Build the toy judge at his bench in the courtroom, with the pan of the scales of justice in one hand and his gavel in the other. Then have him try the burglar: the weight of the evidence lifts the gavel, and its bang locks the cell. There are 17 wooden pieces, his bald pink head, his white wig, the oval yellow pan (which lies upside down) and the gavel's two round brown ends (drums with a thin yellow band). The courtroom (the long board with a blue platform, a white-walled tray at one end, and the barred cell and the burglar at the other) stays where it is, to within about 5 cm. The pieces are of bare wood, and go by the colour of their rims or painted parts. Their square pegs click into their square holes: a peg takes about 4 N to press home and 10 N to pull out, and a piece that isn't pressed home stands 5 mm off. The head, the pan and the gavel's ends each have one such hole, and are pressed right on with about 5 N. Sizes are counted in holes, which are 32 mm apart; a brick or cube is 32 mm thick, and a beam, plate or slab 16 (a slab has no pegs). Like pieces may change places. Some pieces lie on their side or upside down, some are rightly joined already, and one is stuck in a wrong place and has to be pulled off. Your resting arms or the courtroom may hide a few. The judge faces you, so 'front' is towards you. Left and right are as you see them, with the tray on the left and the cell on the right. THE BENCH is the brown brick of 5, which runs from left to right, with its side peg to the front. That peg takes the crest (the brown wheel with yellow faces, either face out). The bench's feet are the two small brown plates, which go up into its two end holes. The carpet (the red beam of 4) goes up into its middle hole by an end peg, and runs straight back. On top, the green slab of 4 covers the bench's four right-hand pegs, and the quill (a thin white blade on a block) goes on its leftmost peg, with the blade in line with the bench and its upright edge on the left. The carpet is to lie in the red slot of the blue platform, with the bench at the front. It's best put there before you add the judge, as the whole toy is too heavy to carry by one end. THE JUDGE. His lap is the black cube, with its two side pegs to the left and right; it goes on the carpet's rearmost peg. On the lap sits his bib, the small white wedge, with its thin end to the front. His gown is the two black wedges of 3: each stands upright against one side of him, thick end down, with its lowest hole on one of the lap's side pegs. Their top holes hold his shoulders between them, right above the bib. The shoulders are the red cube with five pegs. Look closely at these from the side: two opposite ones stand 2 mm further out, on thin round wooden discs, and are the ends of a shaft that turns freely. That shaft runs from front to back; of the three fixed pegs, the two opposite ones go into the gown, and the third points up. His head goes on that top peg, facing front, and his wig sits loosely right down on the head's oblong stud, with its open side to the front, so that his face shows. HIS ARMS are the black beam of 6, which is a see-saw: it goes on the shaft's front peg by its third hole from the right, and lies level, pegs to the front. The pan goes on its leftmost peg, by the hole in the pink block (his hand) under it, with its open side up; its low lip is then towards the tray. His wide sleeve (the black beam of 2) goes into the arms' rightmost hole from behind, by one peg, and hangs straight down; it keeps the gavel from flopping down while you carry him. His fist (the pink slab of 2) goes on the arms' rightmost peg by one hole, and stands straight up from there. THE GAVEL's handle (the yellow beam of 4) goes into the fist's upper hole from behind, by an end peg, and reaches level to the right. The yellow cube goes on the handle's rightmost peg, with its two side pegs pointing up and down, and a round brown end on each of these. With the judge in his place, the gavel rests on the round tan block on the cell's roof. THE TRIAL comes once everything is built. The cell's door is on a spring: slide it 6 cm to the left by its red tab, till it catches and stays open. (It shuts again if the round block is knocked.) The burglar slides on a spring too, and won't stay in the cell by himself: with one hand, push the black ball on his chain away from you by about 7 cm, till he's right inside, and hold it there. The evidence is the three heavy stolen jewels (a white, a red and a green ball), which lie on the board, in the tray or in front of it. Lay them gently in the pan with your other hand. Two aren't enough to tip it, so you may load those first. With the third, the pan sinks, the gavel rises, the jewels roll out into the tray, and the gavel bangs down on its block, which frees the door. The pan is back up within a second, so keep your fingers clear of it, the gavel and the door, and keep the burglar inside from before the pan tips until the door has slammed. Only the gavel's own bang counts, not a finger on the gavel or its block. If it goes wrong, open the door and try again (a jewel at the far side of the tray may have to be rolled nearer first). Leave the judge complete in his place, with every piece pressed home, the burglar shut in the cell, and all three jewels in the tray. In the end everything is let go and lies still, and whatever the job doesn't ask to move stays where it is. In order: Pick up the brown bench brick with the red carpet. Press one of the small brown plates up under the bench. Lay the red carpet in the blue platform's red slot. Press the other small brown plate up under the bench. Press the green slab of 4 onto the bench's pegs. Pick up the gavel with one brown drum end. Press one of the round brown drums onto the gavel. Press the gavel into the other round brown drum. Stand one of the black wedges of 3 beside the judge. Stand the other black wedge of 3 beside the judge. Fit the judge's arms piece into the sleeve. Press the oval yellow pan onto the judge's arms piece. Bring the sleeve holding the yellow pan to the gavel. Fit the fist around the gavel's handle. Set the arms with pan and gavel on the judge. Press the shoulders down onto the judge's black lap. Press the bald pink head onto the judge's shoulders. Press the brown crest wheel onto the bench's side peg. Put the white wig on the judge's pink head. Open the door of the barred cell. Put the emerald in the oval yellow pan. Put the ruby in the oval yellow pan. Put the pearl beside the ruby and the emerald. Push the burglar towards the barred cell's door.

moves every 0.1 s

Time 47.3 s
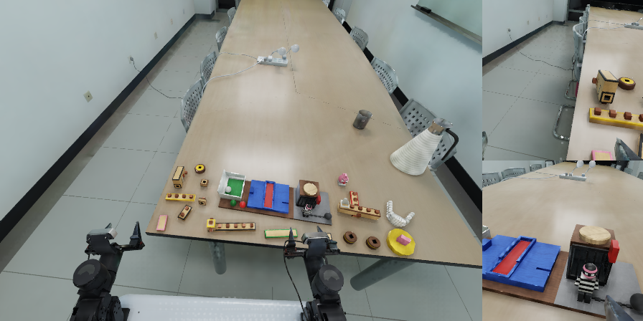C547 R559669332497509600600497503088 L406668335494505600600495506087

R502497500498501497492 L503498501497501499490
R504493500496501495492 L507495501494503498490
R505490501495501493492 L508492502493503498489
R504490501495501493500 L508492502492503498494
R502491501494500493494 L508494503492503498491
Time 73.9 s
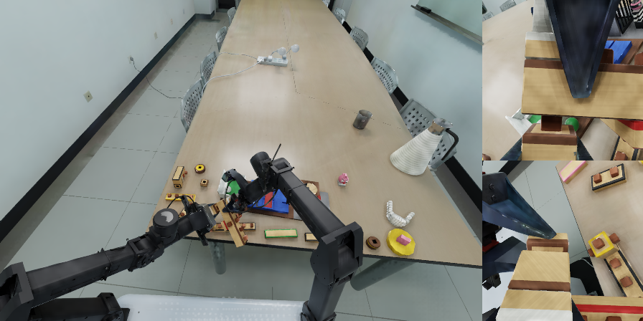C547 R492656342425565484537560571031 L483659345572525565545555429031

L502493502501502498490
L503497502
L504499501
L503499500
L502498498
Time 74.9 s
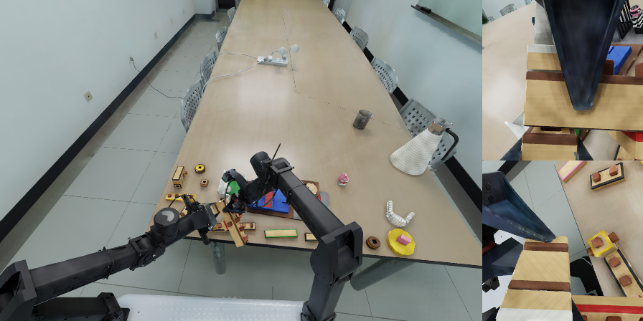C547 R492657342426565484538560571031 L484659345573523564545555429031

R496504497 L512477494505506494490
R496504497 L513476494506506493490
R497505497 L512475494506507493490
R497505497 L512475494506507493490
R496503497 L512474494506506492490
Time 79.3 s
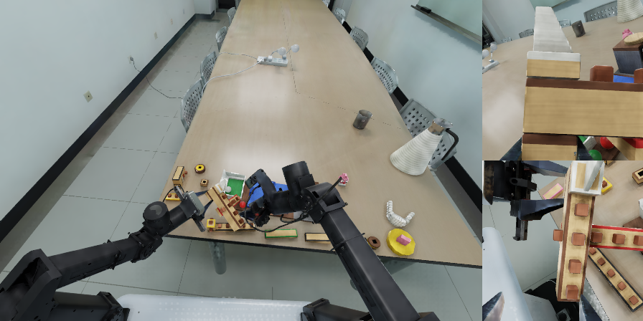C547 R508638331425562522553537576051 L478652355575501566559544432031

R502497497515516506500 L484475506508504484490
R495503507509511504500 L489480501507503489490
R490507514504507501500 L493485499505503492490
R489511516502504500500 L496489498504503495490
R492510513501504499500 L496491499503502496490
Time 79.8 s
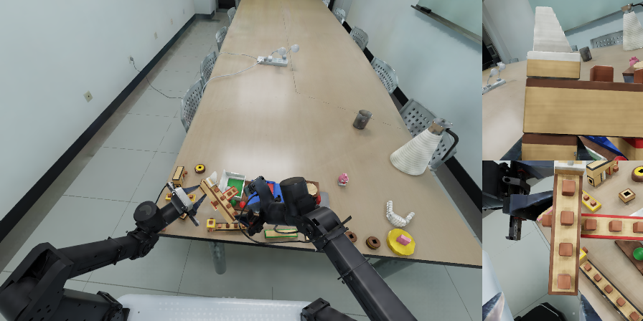C547 R504640330424555534558533575051 L473647357576488563562541433031

R494507512502503499500 L497492498503501496490
R495507511502503499500 L498494498502501497490
R496507510501503499500 L499494498502501498490
R496506510501503499500 L499494498
R496506510501503499500 L499494498
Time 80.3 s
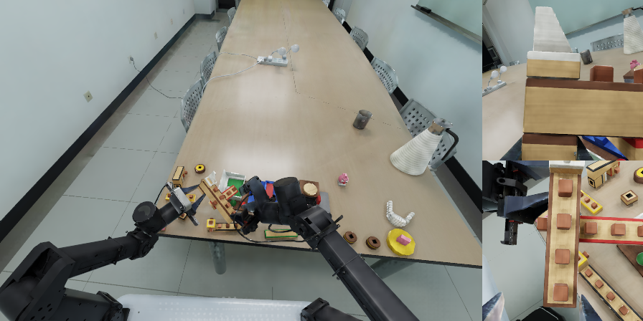C547 R501642332424555534558533575051 L473647357576486563563540433031

R496506510501503499500 L499494498
R499505509502503498500 L500494498
R501503508502503498500 L500494498
R502503507502503499500 L500495499
R501503507501503499500 L500495499
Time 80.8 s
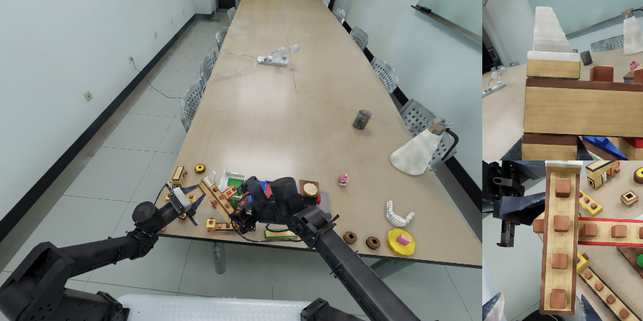C547 R500644333424555534558533575051 L473646357576486563563540433031

R501502506501503499500 L500495499
R502501506501503499500 L500495499
R502501507502503499500 L500496499
R502501507502503499500 L500496499
R502501507502503499500 L500496499
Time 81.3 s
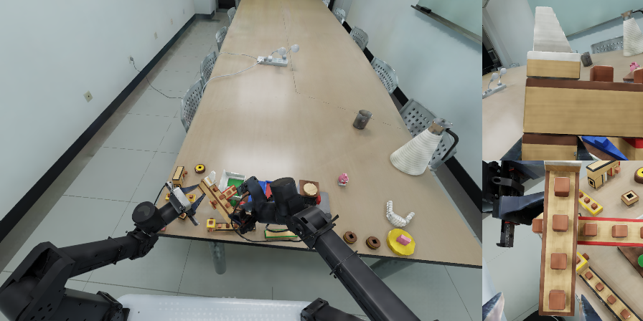C547 R499644333424555534558533575051 L473646356576485563563540433031

R502502506502503498500 L499497499
R502502506501503498500 L499497499
R502501505 L500497499
R502501504 L500497499
R502501504 L500498499
R501501503 L500498499
R501501503 L500497499
R501501503 L500497499
R501501503 L500497499
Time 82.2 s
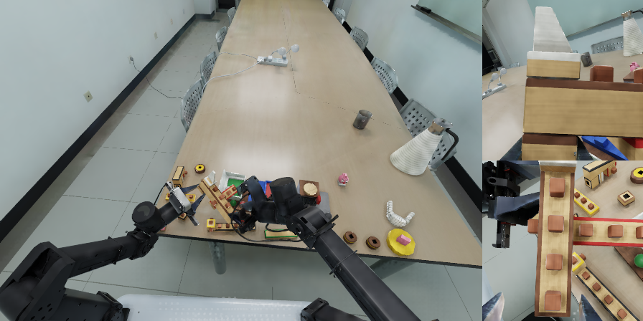C547 R500644334425556536559532574051 L473646356576485563563540433031

R501501503 L500497499
R501501503 L500498499
R501500502 L500498499
L500498499
hold
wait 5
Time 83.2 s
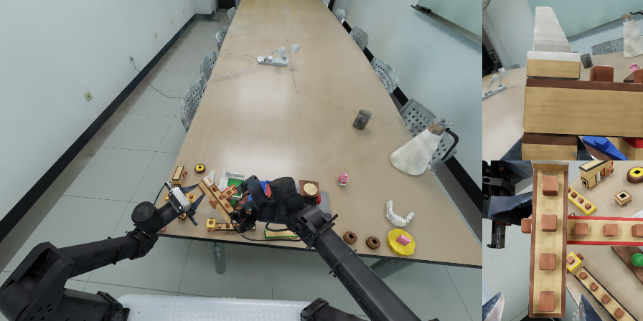C547 R500644334426556537560532573051 L473645356576484562563540433031

hold
R495505503501499502500
R490510506501498503500
R491509504501498502500
R490506503
R489504503
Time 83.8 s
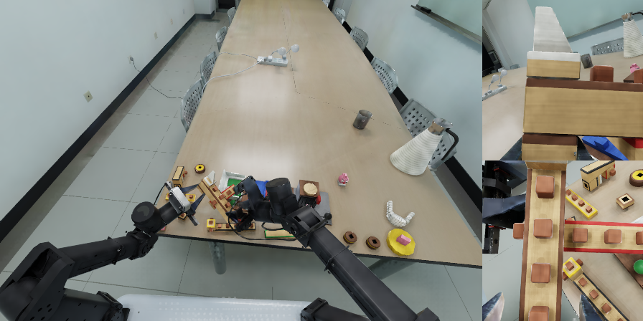C547 R497647337425555537559531575051 L473645356576484562563540433031

R490506503
R492505503
R493504503
R493505503
R495503502
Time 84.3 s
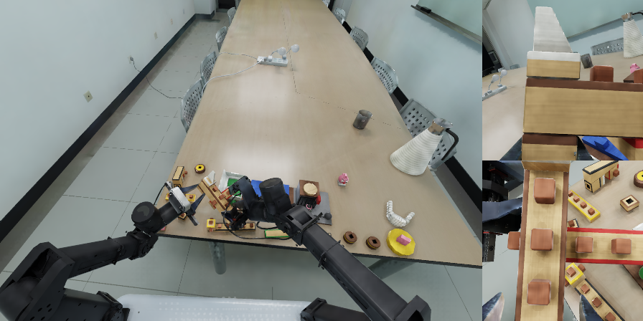C547 R494649338424555536559532575051 L473645356576484562563540433031

R496503501
R495503501
R495503501
R497503501
R498502500
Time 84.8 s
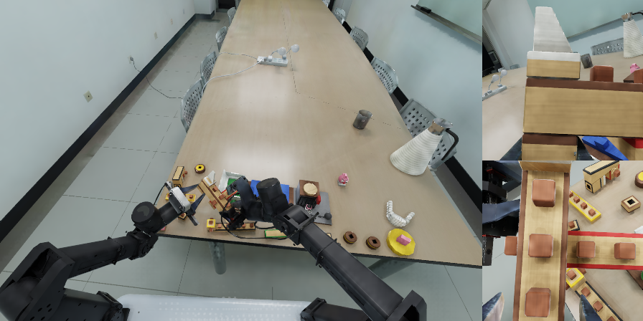C547 R492650339424554536559531575051 L473645356576484562563540433031

R499502500
hold
hold
R499501500500500501460
R499501500500500501460
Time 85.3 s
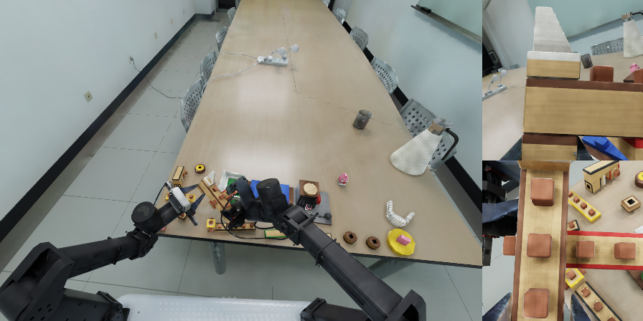C547 R492650339424554536558532575035 L473645356576484563563540434031

R499500499500500501463
R500500500500500500470
R500500501500500500470
R501500500500500500470
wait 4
L500500500500500500521
L500500500500500500521
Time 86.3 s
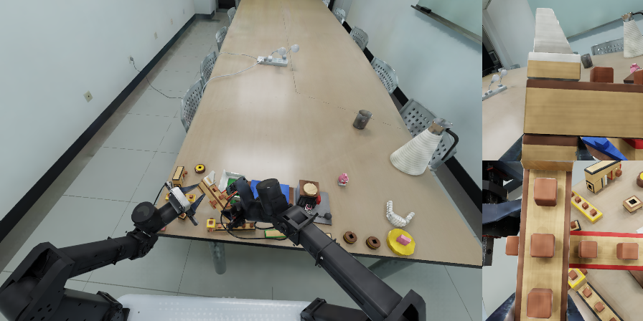C547 R492651339424554536558532575031 L473645356576484562563540434040

L500500500500500500518
R499498500 L500503501
R499498500 L500503501
R499499501 L500503501
R499499500 L501503501
R499499500 L501503500
R499499500 L500503501
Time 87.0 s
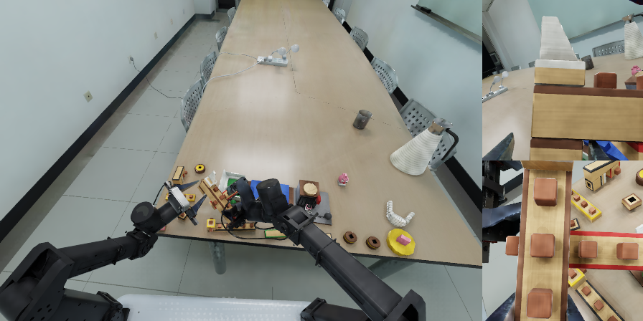C547 R492651339424554536558532574031 L473645356576483562563540434050

R499498500 L500503501
L501503501
L501503501
L500503501
L500503501
L501503500
L501503500
L500503501
L500503501
L501503501
L501503501
L500503501
L500503501
L500503501
L500503501
L501503501
L501503500
L501503500
L500503501
L500503501
L500503501
L500503501
L501503501
L492503494
L484504487500500500500
L476508481500500500505
L472511479499499501505
L482508487
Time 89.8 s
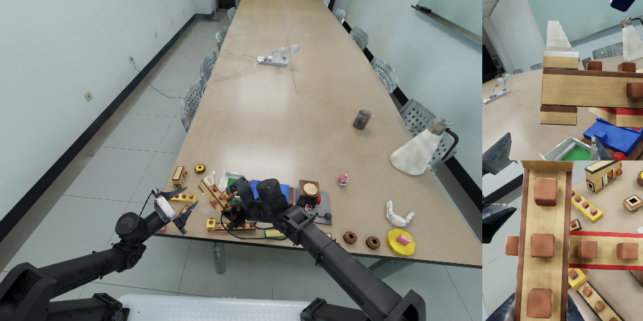C547 R492651338424554536558532575031 L464644348576480562563542435054

L485496500492499502500
L482488509485497502500
L486478518479495502500
L495480525474495503500
L499488530473494504500
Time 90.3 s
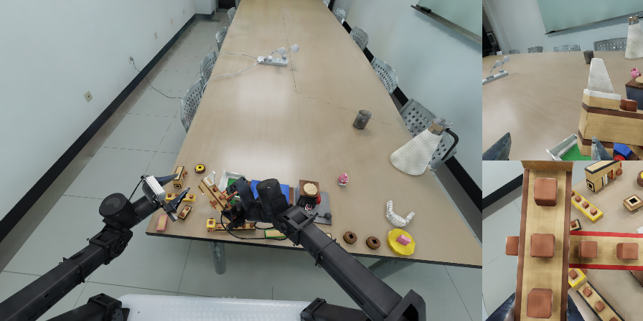C547 R492651338424554536558532575031 L459630354574493567566529430055

L499497531473492504500
L500505532473492505500
L501507530473492505500
L501512529474492505500
L501514528475491505500
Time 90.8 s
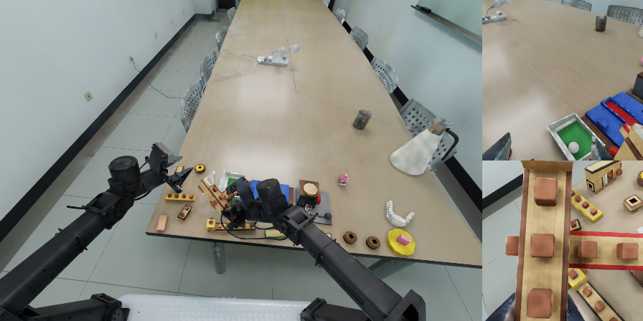C547 R492651338424554536558532575031 L460627369566522572573507432055

L501518526476491506500
L501519525476491507500
L500523522477491507500
L499526520477491508500
L499528518478491508500
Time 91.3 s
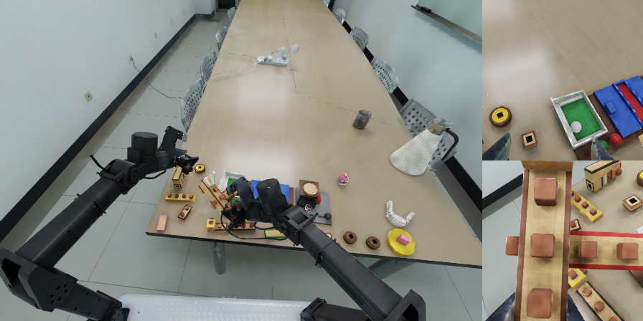C547 R492651338424554536558532575031 L462631380555547569580493441055

L499529516478491509500
L498532513478491510500
L496533511478491510500
L494537508478491511500
L494539506478491512500
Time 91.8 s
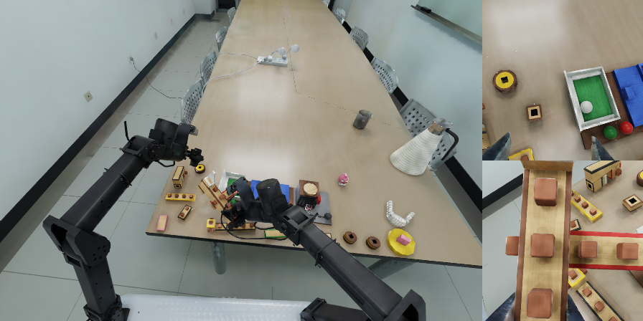C547 R492651338424554536558532575031 L462643389538573556589487456055

L493542503479491513500
L492544501479491514500
L492545500481492514500
L492547499482493513500
L493541498485494511500
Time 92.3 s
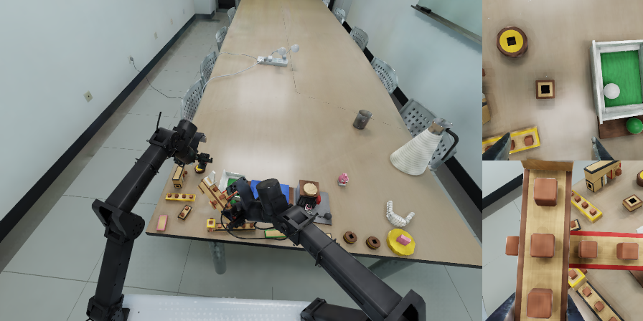C547 R492651339424554536558532575031 L462661393520590539595492470055

L493540499488495510500
L494539499490496510500
L495537500491497509500
L494526498492498507500
L494521497494499505500
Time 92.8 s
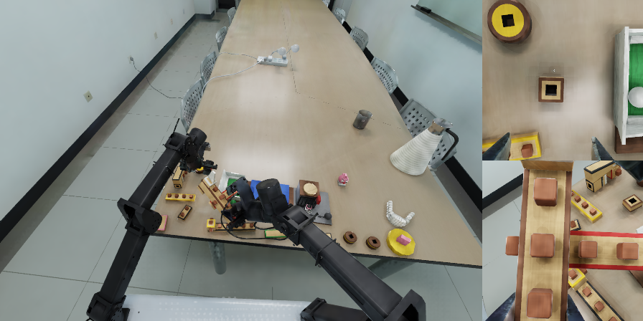C547 R492651339424554536558532575031 L462675395511595530597497475055

L495519498495499505500
L495520499496499505500
L495519499497499504500
L495514499498499503500
L495512499498500503500
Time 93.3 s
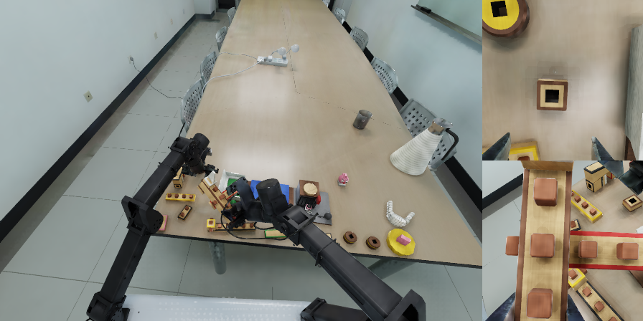C547 R492651339424554536558532575031 L462683396508596526597498476055

L496505501
L496504499
L496507498499500503500
L495507498499500503500
L495503498
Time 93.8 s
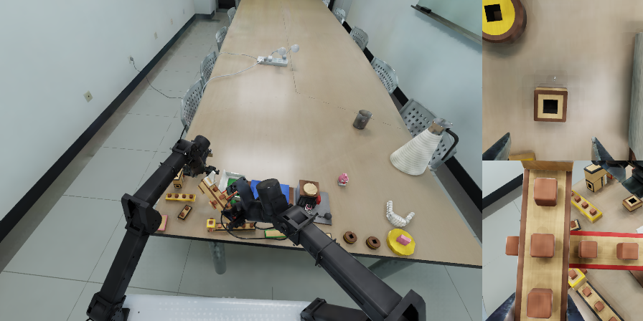C547 R492651339424554536558532575031 L463686397508596527597498476055

L495500497
L495499496499500503500
L494499495498500503500
L494499495498500503500
L494500495498500503500
